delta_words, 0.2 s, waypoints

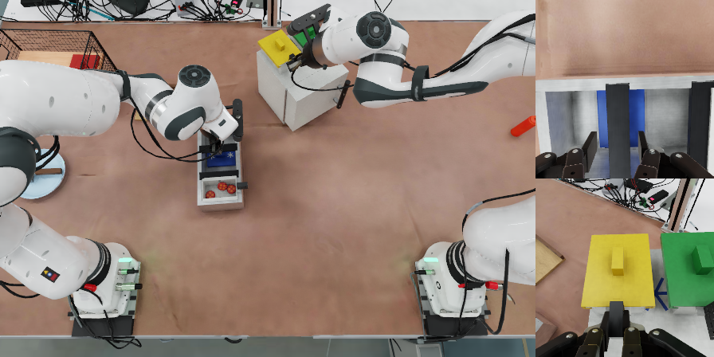R 79 764 647, -36 80 48, 82 3 57, 17. L -162 941 463, 1 100 0, 5 0 -100, 47. Camera 1044, 0 94 34, 100 0 0

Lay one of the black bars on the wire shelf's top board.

R up 1 tipaway 0 close 17 L left 4 down 10 near 1 ccw 1 open 1
